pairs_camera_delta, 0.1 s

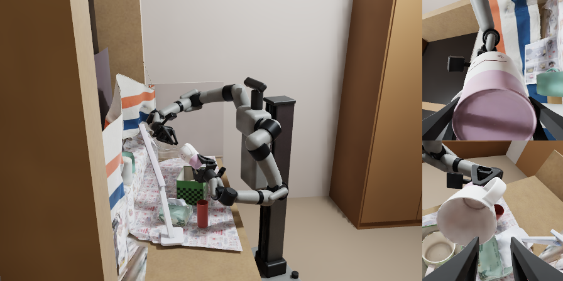R -176 10 1743, 68 61 -42, -51 -4 -86, 31. L -67 98 1717, -59 -59 55, -41 81 43, 65. Base. Camera 930, 0 -94 -34

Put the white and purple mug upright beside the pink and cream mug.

R: position x=-1 y=+2 z=-2 rotation rx=+0.1 ry=+1.2 rz=-0.2 grip=+1 | L: position x=+0 y=-1 z=-1 rotation rx=+0.1 ry=+0.0 rz=+0.1 grip=-40 | base forward=+0 left=+0 turn_left=+0.0
